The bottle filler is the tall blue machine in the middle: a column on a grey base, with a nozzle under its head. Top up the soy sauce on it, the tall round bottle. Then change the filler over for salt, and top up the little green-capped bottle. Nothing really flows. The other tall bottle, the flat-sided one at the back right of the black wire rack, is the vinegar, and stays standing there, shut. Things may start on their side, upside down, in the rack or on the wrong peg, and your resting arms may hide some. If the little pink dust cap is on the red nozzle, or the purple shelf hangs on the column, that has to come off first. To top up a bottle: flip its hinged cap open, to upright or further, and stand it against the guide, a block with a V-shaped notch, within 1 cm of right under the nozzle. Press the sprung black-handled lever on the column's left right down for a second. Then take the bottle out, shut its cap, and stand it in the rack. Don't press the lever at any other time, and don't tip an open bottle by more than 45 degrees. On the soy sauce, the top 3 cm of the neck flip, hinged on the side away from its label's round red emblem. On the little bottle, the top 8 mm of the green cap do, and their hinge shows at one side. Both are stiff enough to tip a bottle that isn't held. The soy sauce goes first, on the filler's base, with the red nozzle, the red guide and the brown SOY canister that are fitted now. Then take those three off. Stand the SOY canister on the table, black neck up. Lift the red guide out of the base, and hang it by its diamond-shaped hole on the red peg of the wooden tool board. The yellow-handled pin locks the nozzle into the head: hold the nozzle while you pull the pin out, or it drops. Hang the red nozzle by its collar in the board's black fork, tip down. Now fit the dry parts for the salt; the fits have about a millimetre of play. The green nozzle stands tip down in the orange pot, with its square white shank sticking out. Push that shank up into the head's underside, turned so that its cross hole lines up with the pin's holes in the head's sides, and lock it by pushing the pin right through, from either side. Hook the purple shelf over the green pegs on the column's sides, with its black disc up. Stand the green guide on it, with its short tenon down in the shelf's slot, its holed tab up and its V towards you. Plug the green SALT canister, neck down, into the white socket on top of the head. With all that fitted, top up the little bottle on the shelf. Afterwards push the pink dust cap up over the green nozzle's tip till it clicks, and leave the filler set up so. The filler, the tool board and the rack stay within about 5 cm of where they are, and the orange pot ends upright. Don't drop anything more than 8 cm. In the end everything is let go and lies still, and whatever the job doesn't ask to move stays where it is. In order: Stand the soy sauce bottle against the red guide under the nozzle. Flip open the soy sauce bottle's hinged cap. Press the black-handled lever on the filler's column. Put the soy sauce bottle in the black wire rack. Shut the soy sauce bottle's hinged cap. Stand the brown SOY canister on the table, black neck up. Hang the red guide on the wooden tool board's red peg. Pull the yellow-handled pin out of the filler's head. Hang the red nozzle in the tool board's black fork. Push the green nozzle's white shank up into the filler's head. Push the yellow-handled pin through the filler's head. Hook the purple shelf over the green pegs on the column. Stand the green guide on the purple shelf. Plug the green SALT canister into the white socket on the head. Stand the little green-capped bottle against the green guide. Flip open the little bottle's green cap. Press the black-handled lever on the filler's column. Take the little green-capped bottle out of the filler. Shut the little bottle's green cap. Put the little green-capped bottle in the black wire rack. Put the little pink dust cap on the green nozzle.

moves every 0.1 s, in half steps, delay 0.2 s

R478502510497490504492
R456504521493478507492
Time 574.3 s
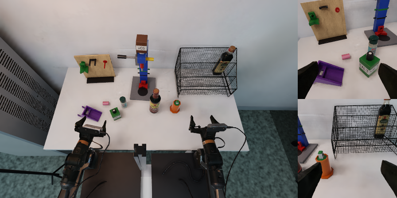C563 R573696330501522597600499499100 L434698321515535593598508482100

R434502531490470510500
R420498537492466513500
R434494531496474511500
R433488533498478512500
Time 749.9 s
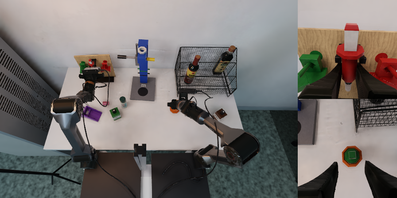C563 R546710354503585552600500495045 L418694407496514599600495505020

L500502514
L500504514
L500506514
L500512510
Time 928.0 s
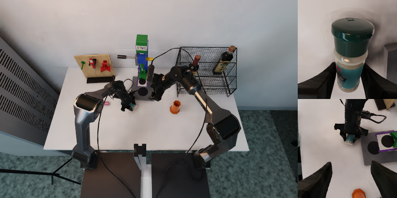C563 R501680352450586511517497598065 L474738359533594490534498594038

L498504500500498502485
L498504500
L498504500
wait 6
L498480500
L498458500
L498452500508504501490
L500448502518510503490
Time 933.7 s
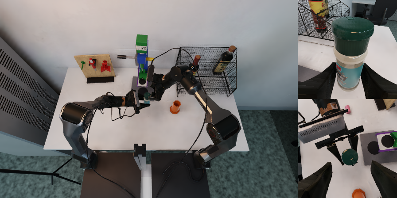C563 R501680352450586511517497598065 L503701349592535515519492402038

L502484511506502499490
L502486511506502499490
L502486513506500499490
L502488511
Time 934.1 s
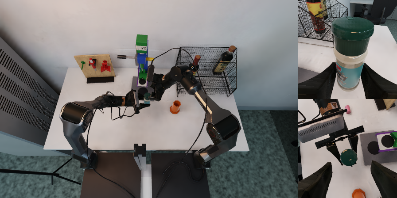C563 R501680352450586511517497598065 L503701349593535514517494402038

L501492504
L500496502
hold
hold
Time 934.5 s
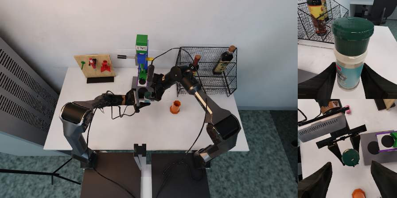C563 R501680352450586511517497598065 L503700350593535515517496402038

R492516501501500504500
R486528502501500506500
R483536505503500509500
R485526505503500507500
R484522507
R484520507
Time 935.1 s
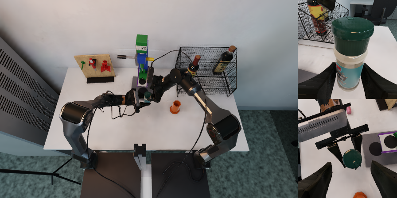C563 R500684352447584511517498598065 L503700350593535515517496402038

R485522505
R483526505
R485524504
R485526504
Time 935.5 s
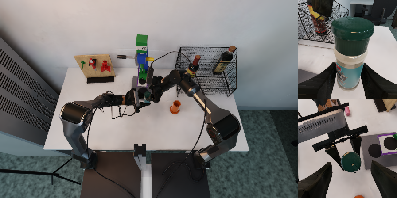C563 R499685353447584513518497598065 L503700350593535515517496402038

R485526504
R485524504
R489520504
R491516503
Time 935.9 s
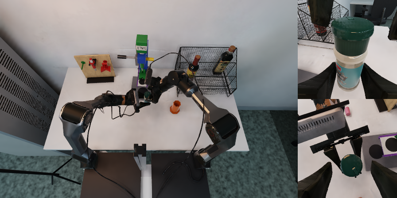C563 R498687353447584512518497598065 L503700350593534515517496402038

R493514503
R494514501
R494514501498500500460
R494512501498500500460
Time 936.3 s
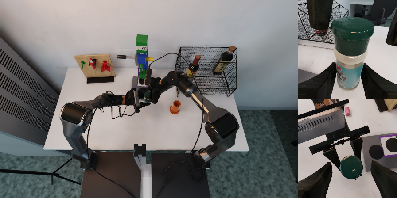C563 R497688353446584512518497598065 L503699350593534515517496402038

R496506501500500500469
R498502502500500500486
R500502502500502500486
R500502500500502500486
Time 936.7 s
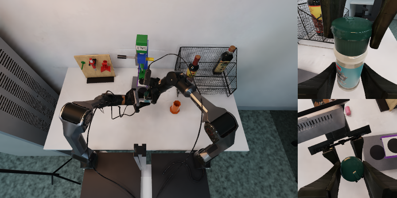C563 R497689353447584512517497598036 L503700351593535515518496402038

hold
hold
hold
hold
L502498500500500498529
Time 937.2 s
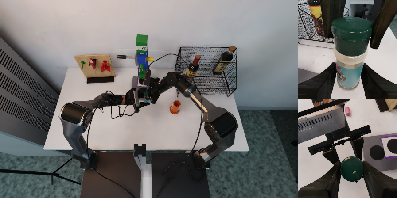C563 R496689353446584512517497598036 L503700351592535516518496402038

L502498500500500498529
L502498500500500498520
R500494502
R500494502
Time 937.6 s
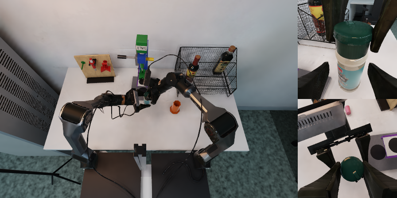C563 R497690353447584512518497598036 L503699351593534516518496402065

R500494502
R500494502
R500494502 L483496495
R500496502 L467492492
R500496502 L459490489
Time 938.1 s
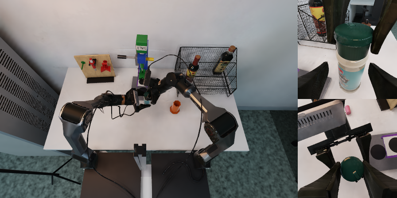C563 R497690353447584512518497598036 L503699351593534516518496402065

L467496490
L473498489
L475500490
L475500490
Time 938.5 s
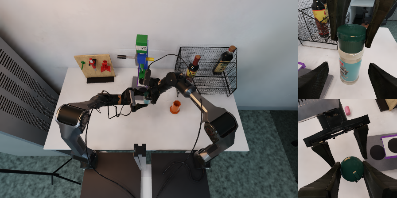C563 R496689353446584512518497598036 L498697350593533516518498402065

L475500492
L479500492
L481500493
L481502491
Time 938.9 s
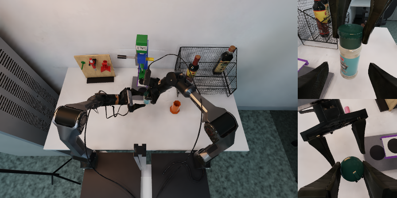C563 R496689353446584512518497598036 L495695350593533516518498402065

L481502491
L487504492
L491506494
L495506495
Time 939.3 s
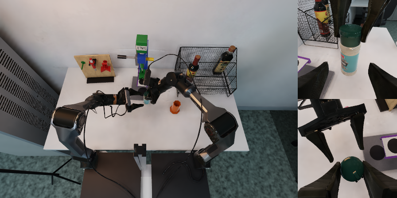C563 R496689353446584512518497598036 L493695349593533516518498402065

L495508495
L495508495
L495506495
L495506495
L496504497
hold
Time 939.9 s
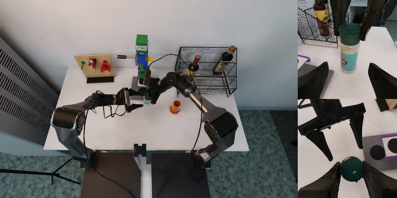C563 R496689353447584512518497598036 L492695349593533515518497402065

hold
hold
R529498511498508498490 L493504503492490501489
R555496524496518497490 L486508508486482500489
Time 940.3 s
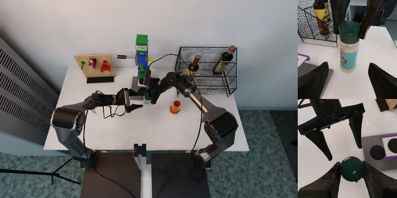C563 R496689353447584512518497598036 L492695348593534515518496402065

R561496525496520497490 L484508511486480502494
R571494526496524497490 L481510517486474502500
R577496524496526497490 L480510519486472502500
R587498527496530497490 L478512521484468499500
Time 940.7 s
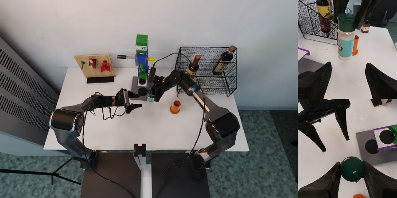C563 R506688358449585517528498596036 L490696349591535521526488404055

R566500520496524499490 L482510519488476500500
R566500518496524499490 L482510519488476500500
R572500519496526499490 L480510519486474500500
R585498523496530497490 L477512518484470499500
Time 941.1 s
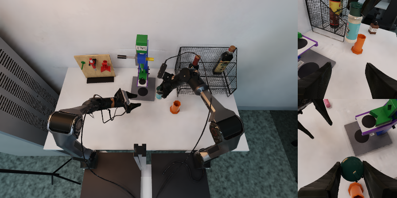C563 R516688363452585522540499592036 L488697350589537528536482409055

R568498518498524498490 L481512515488476500500
R568500518498524498490 L481512515488476500500
R572500519498526498490 L479512517486474502500
R583500523498530500490 L477512516484470501500
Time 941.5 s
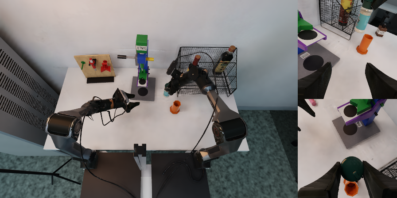C563 R527687367457586528552499585036 L485699352585538537548475416055

R566500516498524500490 L481510515488476500500
R567500514498524500490 L483512513488478500500
R572498517498526498490 L481512513486476500500
R586498521498530498490 L478514512484472499500
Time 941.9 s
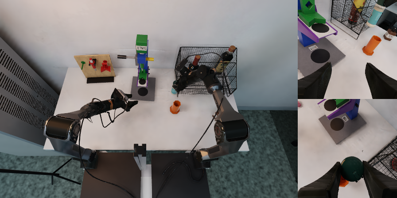C563 R540687372462586534565499576036 L482700354579542545559468426055

R566498516498524498490 L482512511488478500500
R566496518500524500490 L482512511488478500500
R571494523502526500490 L480512511486476500500
R584494529502532498490 L478514512484472499500
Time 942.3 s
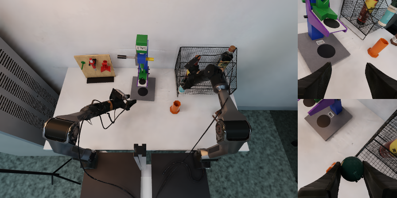C563 R552687376468587538575499566036 L479702356573544551567463436055

R565496523502524498490 L482512509488478500500
R567498526502526498490 L480512509488476500500
R574500529502528498490 L478514508486476500500
R588500534504532499490 L476516510484472499500
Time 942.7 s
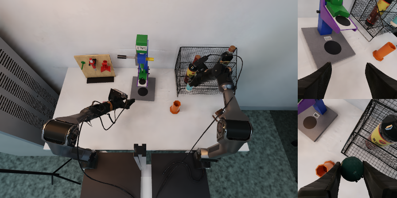C563 R564686379475587542584498555036 L476703358567547557574458447055

R568500528504526499490 L480512509486478500500
R568498530506526499490 L478514508486476500500
R573498533506528499490 L476514508484474499500
R583498535508532499490 L474516508482472499500
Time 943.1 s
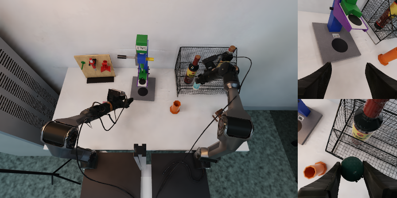C563 R575687383481587545591498542036 L473705359560551561580454461055

R587498535508534499490 L468518509478466498500
R587500535508536499490 L464520510476460498500
R574498531508532501490 L459522511474456498500
R560498527508530501490 L457522513474456496500
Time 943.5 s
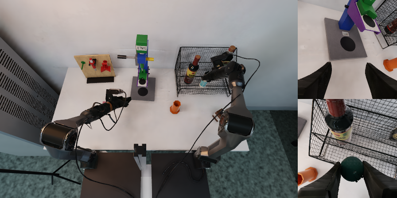C563 R587687387488586549596497528036 L468707360551557565584450478055

R539498519506522501490 L459518513474456496500
R526498515506518501490 L461514514475456494500
R516496511506512501490 L461514512474456496500
R512496510504508501490 L461514512474456496500
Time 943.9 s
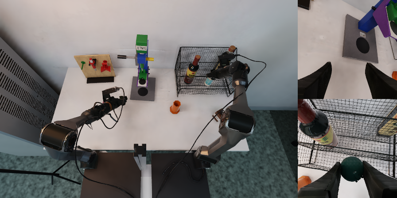C563 R594687390494585552599498515036 L460712362534566566584447510055

R511498508504506499490 L462516510472456495500
R511498508 L464518508473456493500
R509498506 L464520506471456493500
R508498503 L463524504468456495500
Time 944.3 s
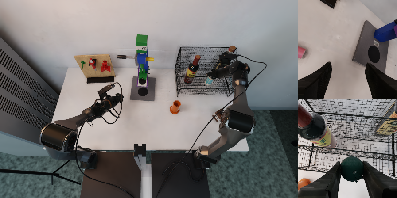C563 R594687390495585552599498513036 L454713364522573565578447533055

R506500501 L461526503468456495500
L461526501468456495500
L461526501468456495500
L462526499467458494500
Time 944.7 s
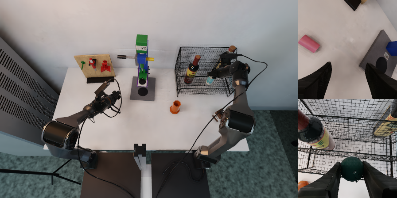C563 R595687391496584554599497512036 L448716365511581558565450558055

L462526499467458492500
L464524498467458492500
L466524496467460492500
L467524494465458492500
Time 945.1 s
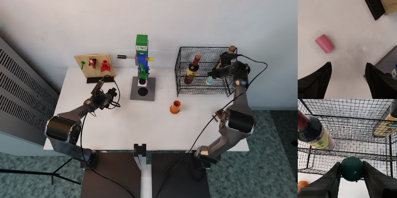C563 R595687391496584554599497512036 L441719366502589546547458578055

L468524495465458492500
L471522493467462492500
L481518493475474494500
L485516491477476494500
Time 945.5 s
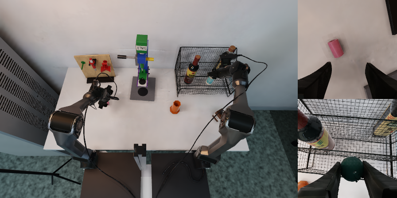C563 R595687391496584553599497512036 L435722366497595531525470592055

L489516492475476494500
L489516494477476494500
L489516492475476494500
L492516490475476492500
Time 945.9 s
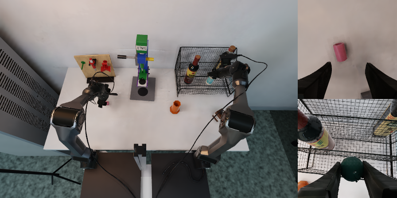C563 R595687391496584553599497512036 L432723366497597522512478597055

L493514491475478492500
L497514491477480492500
L499512492481484495500
L501510492485488495500
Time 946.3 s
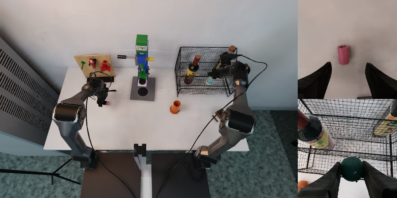C563 R595687391496584553599497512036 L430725365499599512499488599055

L503508492487492496500
L503508492488494498500
L503508492490496498500
L503508492492498499500
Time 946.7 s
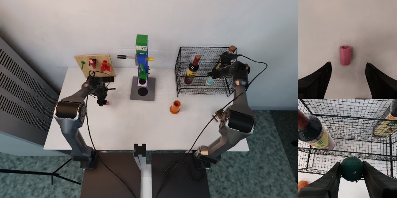C563 R595687391496584553599497512036 L430726365500600508494492599055

L503506492492498499500
L503506494492500499500
L503506494
L503504496
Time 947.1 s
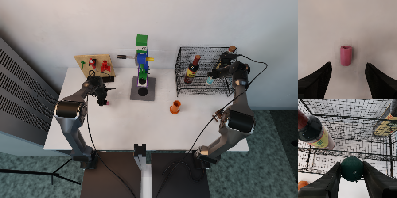C563 R595687391496584553599497512036 L430727365500600505492495600055

hold
hold
hold
hold
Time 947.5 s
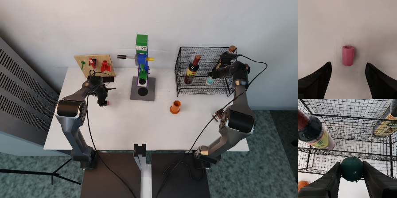C563 R595687391496584553599497512036 L430727364500600504492496600055

R501526504 L498522498
R505552509 L496542497497502504500
R505574509 L496554497
R503578509 L498552498
R501564508 L498538500
R499552508 L498526500
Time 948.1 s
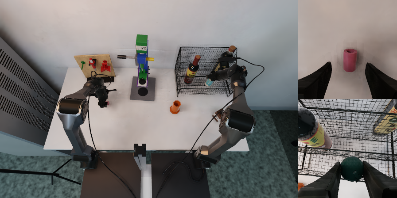C563 R596697391497585553599497511036 L430734363500600501492499600055

R499544508 L498520500
R499542506 L498516500
R499534504 L498514500
R497530504 L498510500
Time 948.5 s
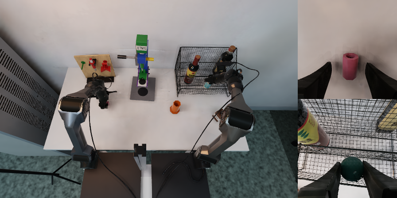C563 R596703391497584554599497511036 L430737363500600501492499600055

R497526504 L498508498
R497528504 L498506498
R497524504 L498506498
R497524504
